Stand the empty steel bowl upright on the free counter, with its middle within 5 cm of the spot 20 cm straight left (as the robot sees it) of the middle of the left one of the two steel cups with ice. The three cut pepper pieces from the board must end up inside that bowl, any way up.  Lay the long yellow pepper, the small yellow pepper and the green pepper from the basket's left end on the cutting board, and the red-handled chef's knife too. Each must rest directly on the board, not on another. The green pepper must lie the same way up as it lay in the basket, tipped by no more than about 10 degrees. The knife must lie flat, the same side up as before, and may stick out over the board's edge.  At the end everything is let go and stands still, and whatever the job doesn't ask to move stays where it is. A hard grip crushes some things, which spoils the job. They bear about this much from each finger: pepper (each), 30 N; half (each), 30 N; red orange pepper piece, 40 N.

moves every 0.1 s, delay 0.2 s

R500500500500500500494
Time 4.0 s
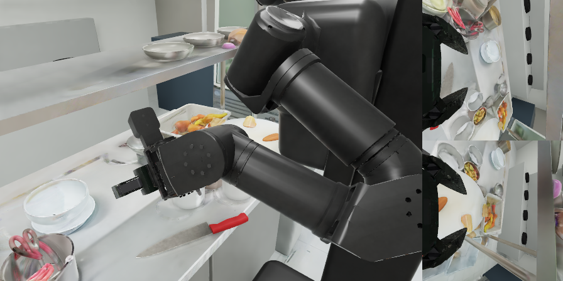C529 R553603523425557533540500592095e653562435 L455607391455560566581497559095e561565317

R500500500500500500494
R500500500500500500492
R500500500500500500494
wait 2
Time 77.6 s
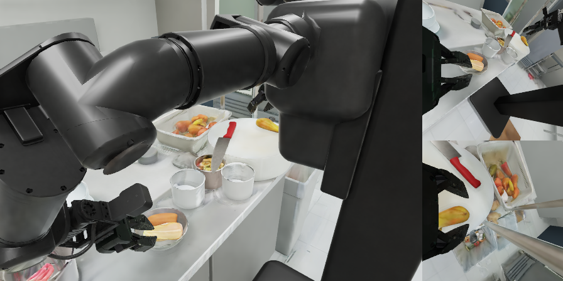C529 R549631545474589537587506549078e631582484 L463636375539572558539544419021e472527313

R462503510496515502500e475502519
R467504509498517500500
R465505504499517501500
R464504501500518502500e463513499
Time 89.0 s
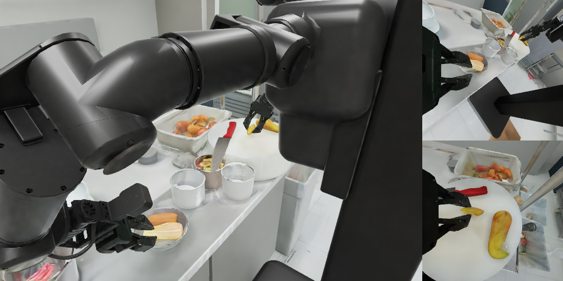C529 R540638517471591531585539465021e641568494 L463636375539572558539544419021e472527313

R501506499
R500504498
R500503498
R500503498
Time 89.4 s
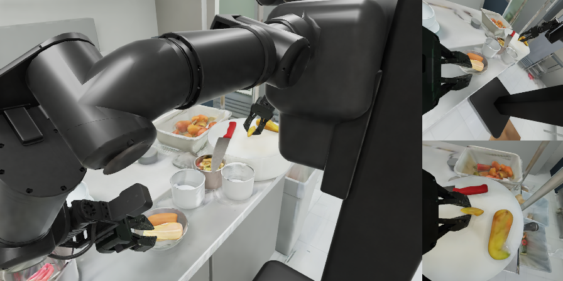C529 R540640517471591531585539465021e641568494 L463636375539572558539544419021e472527313

R500503498
R501503498
R501502498
R501502498
R501502498
R501502498
R501502498
R501502498
R501502498
R501502498
R501502498500500499519
R501502498500500499519
R502502498499500499516
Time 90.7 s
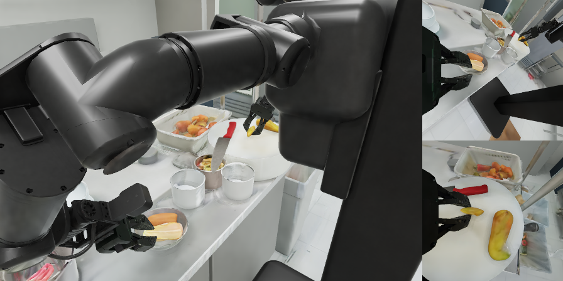C529 R540640517471590531585539466022e641568494 L463636375539572558539544419021e472527313

R503503498499500499507
R503503498
R503503498
R503503498
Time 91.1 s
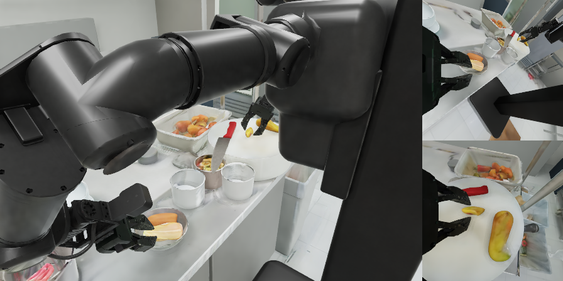C529 R539640517471590532585540466038e641568494 L463636375539572558539544419021e472527313

R503503498
R504495496
R504487495498500497500
R498475497499499496500
R490466502501498496500
R478475505501495495500
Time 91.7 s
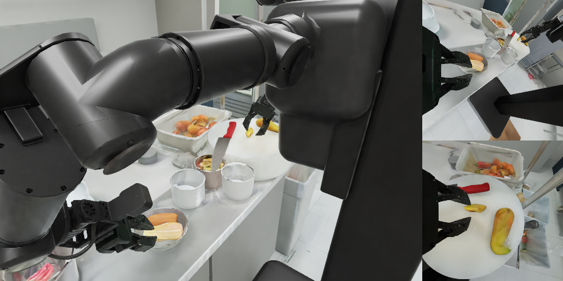C529 R541638515475593529587534465039e640568495 L463636375539572558539544419021e472527313

R469486508501493493500
R465495513503493492500
R465497515504494493500e442473562
R476496518505495494500e455471549
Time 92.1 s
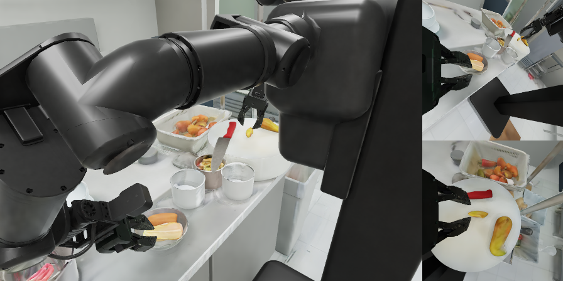C529 R535633514484595526593523471039e630571502 L463636375539572558539544419021e472527313

R478491520507496495500
R480490518508497495500
R481489516507497496500
R482488515506497497500
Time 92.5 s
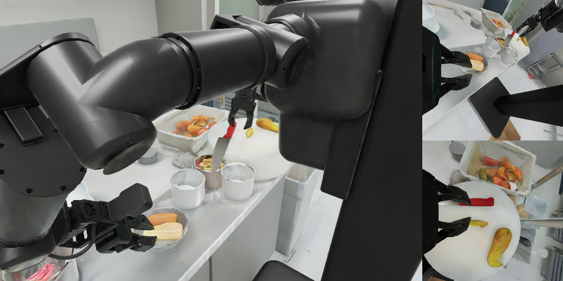C529 R528634517492596528596514477039e612562519 L463636375539572558539544419021e472527313

R484490510505498499500
R489492506503499500500
R492496504503500498500
R493498504503501497500
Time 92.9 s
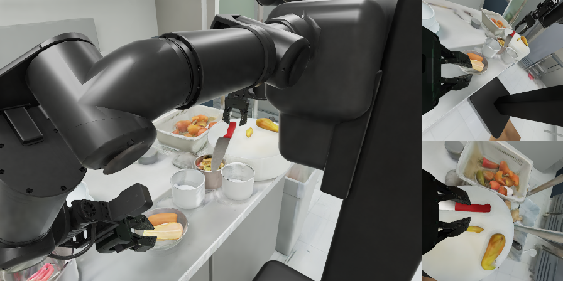C529 R523632521497594534597511480039e599554526 L463636375539572558539544419021e472527313

R490497505504500497500
R490497505505500498500
R491498504504500498500
R493497502
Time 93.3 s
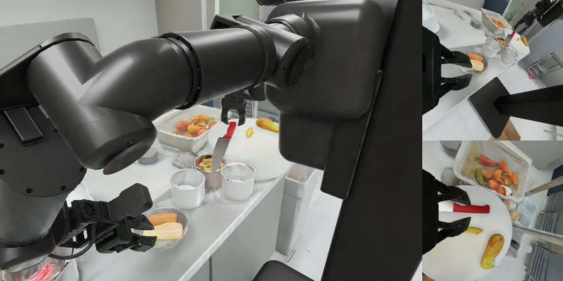C529 R522633522502593537598506479039e590549529 L463636375539572558539544419021e472527313

R495496502
R498497501
R498498500
R498498500
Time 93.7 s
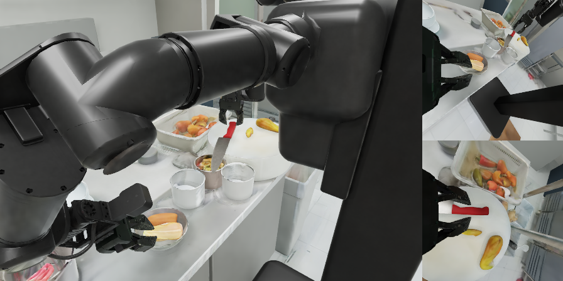C529 R521633523504592539598505479039e585547529 L463636375539572558539544419021e472527313

R498498500
R498498500
R498498500
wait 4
R499506503502503498513
R498510506503505496513
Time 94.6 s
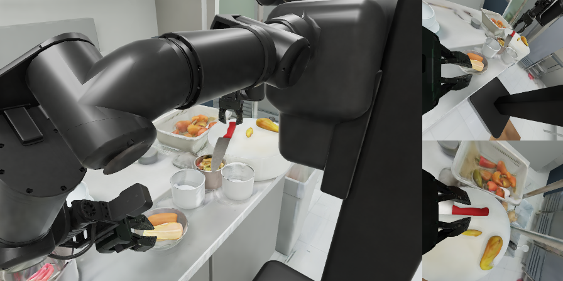C529 R520632523504592539598505479039e584547529 L463636375539572558539544419021e472527313

R497509505502503496510
R498507504
R500508503e489493500
R501508502500501499500e487491500
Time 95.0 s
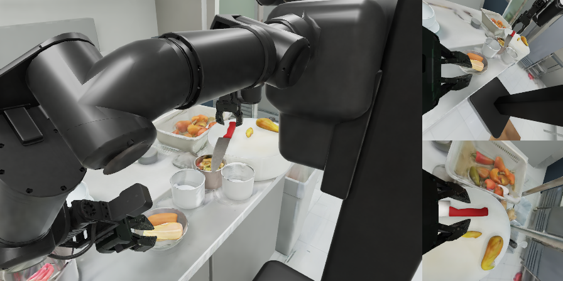C529 R519635524509591541597502475051e578546528 L463636375539572558539544419021e472527313

R499503503
R499504503
R501506502
R502508501501501499500e489494499
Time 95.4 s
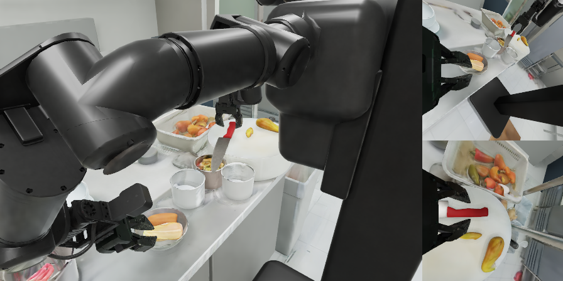C529 R519638525510591541596502474051e575545528 L463636375539572558539544419021e472527313

R501506501e487491499
R498500502
R499499502
hold
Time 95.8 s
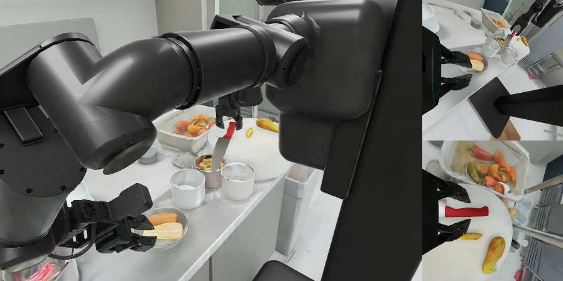C529 R520640525511590542596501473051e572543528 L463636375539572558539544419021e472527313

R501501501
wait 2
R501501501500500500460
R501501500500500500460
R501500500500500500460
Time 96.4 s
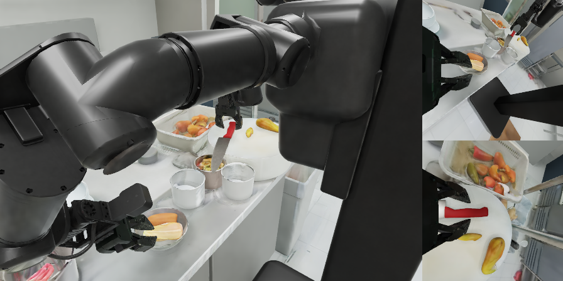C529 R519640525511590542596501473048e572543528 L463636375539572558539544419021e472527313

R501500500500500500465
R501500500500500500465
R501500500500500500465
hold
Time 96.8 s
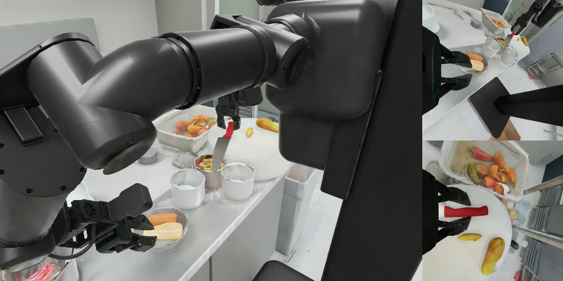C529 R520640525511590542596501473035e573543528 L463636375539572558539544419021e472527313

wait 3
R502499507499499500490
R505498515497498501490
R509497526497499501490
R510496531498499501490e530484509
R510496534498498501490e529484507
R509496534499498501490
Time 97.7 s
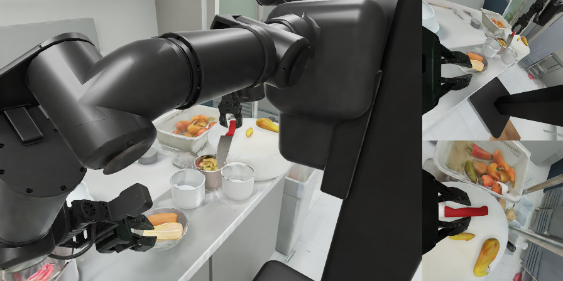C529 R522640531509592539597500476035e580541530 L463636375539572558539544419021e472527313

R506496524
R504497519500500501490
R503499517499498501490
R505499520
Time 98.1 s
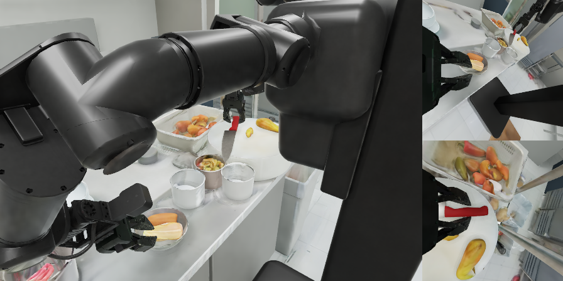C529 R526640541508592537598500478035e589537532 L463636375539572558539544419021e472527313

R503498516500499501490
R501499513
R501500511
R501500509
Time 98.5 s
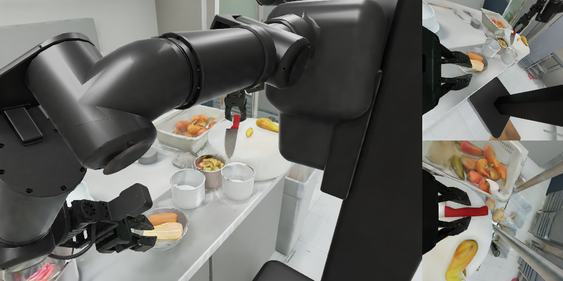C529 R528640547506593536598500481035e594535532 L463636375539572558539544419021e472527313

R500500508
R501500507500500501490
R501501507
R502501507500500500490
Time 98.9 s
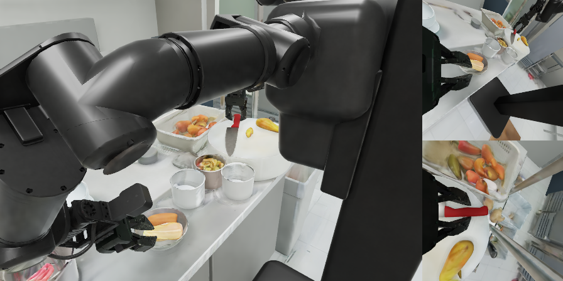C529 R529640550506593536598501482035e595535532 L463636375539572558539544419021e472527313

R501501506
R501500504
R501500502
hold
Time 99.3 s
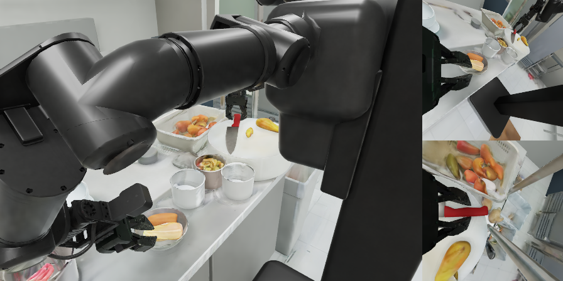C529 R529641552505593536598501482035e596534532 L463636375539572558539544419021e472527313

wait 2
R500500501500500500519
R500500501500500500519
R500500500500500500517
R499500499500499500508
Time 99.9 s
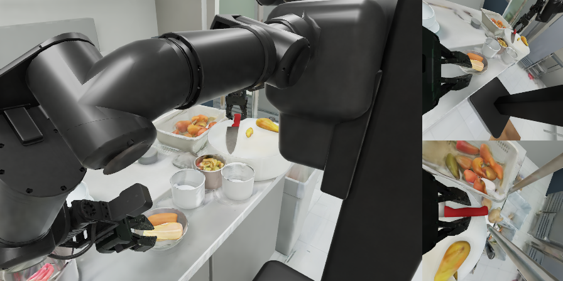C529 R529641552505593536598501482040e596534532 L463636375539572558539544419021e472527313

hold
hold
hold
hold
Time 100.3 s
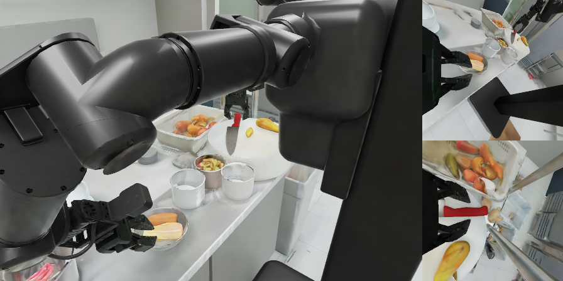C529 R529641552505593536598501482053e596534532 L463636375539572558539544419021e472527313

R499492497
R499484495501499501500
R497481494505493502500
R497484492507489503500
R497491489506486502500
R496494491506485502500
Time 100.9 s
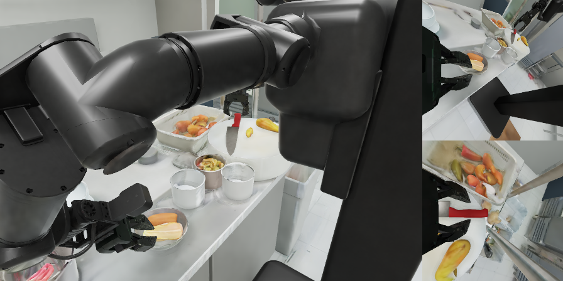C529 R528635550500591541599504490053e599532532 L463636375539572558539544419021e472527313

R494494492505484503500
R494493491504484503500e521500497
R496494494504488503500e518502497
R499498496502492502500
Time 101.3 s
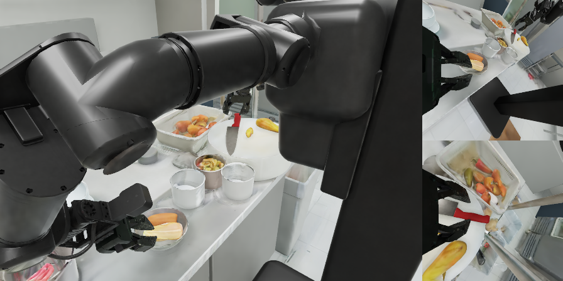C529 R525632546486587547599508513053e604531532 L463636375539572558539544419021e472527313

R500499496502493501500
R500499498502496501500
hold
hold
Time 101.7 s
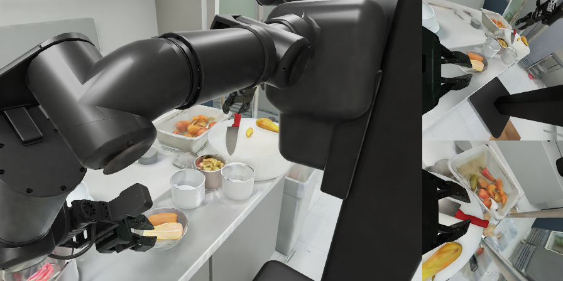C529 R523630544478585549596510526053e609532531 L463636375539572558539544419021e472527313

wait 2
Re510511496
Re519523492
R504503501e522529488
R506505500e522531486
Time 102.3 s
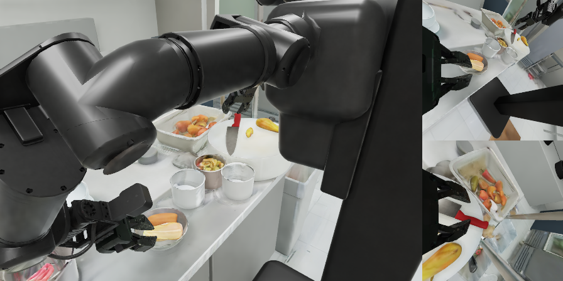C529 R522629544476584549595511528053e610534530 L463636375539572558539544419021e472527313

R509504502e523533483
R511504504501500497500e526538479
R513504506501500497500e527543474
R515504508502501496500e528548469
